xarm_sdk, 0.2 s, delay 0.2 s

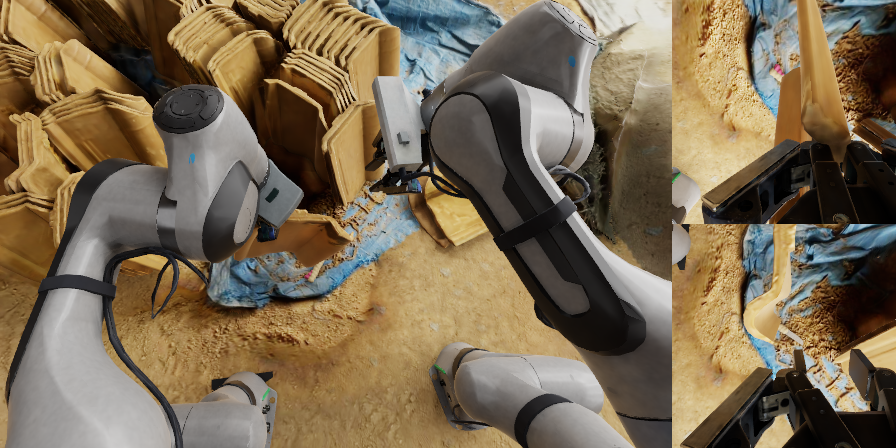R 402 -74 463, -1 48 -88, 100 3 1, 40. L 366 123 402, -1 -6 -100, 100 4 -1, 9. Camera 148 30 1015, 30 -4 -95, -13 -99 0
right.set_servo_cartesian([402.1, -74.0, 462.9, 179.4, -28.6, 92.1])
right.set_gripper_position(383)
left.set_servo_cartesian([366.2, 122.9, 401.7, -179.2, 3.4, 92.1])
left.set_gripper_position(92)

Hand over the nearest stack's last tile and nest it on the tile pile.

right.set_servo_cartesian([397.6, -64.6, 461.4, 179.9, -30.0, 89.9])
right.set_gripper_position(386)
left.set_servo_cartesian([395.9, 35.0, 433.3, -180.3, 10.0, 89.7])
left.set_gripper_position(2)
